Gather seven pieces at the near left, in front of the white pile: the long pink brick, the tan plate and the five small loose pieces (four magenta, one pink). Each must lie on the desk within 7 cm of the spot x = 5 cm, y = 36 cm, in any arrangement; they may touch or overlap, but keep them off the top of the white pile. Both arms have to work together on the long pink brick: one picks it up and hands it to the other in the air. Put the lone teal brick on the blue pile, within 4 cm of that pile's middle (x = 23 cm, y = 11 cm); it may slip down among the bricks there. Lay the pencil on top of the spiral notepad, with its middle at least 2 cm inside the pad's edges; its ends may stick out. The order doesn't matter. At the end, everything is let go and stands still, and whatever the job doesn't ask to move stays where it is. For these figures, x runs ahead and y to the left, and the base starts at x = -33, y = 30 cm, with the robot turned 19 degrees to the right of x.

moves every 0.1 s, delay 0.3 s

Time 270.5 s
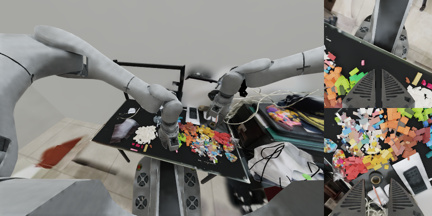C541 R589621357515598514431500572070e627502284 L510635316500600500403500477015e441499321 E500542

L511498499500497500500
L511499498
L510500497499498501500
L507501497499498501500
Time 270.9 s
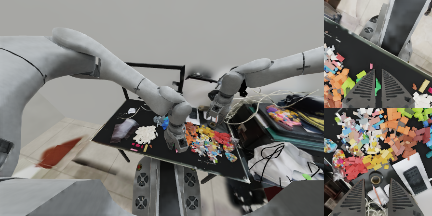C541 R589621357515598514431500572070e627502284 L518636315500600501404500471015e449500322 E500542

L507501497499498500500
L506500496e510495499
L506500496500498500500e511494498
L506499500
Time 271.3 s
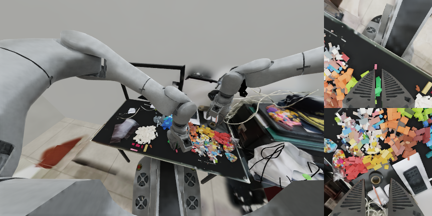C541 R589621357515598514431500572070e627502284 L521636314500600500405500468015e452501322 E500542

L504499499
L502499499
hold
hold
